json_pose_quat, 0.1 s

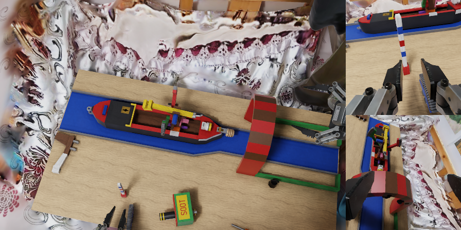R 492 -212 471, 46 73 -51, 87 -25 43, 88. L 298 204 219, 91 -18 -37, -20 -98 -3, 24. Camera 106 59 1290, 40 1 -92, 3 -100 0
{"right": {"position": [0.492, -0.212, 0.471], "rotation": [0.121, -0.625, -0.601, -0.482], "gripper": 0.088}, "left": {"position": [0.298, 0.204, 0.219], "rotation": [0.045, 0.823, -0.094, 0.558], "gripper": 0.024}}

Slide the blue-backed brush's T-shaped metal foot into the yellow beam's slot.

{"right": {"position": [0.492, -0.212, 0.472], "gripper": 0.089}, "left": {"position": [0.283, 0.199, 0.200], "rotation": [0.037, 0.839, -0.068, 0.538]}}
